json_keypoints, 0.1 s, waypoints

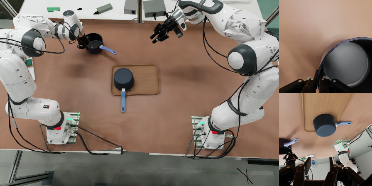R 486 -99 335, -37 71 -59, -93 -27 25, 46. L 608 429 71, 2 -1 -100, 83 -55 2, 6. Camera -224 -22 1153, 38 0 -93, 2 -100 1
{"right": {"points": [530.5, -184.7, 406.1, 516.7, -89.9, 326.6, 455.6, -107.9, 343.0]}, "left": {"points": [605.2, 430.4, 190.7, 618.3, 422.1, 71.0, 596.8, 436.3, 70.4]}}

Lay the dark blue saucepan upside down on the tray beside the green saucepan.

{"right": {"points": [536.5, -158.1, 428.8, 544.2, -66.2, 339.9, 458.9, -87.9, 355.1]}, "left": {"points": [604.9, 427.6, 239.2, 615.1, 420.7, 119.4, 598.5, 431.9, 119.0]}}
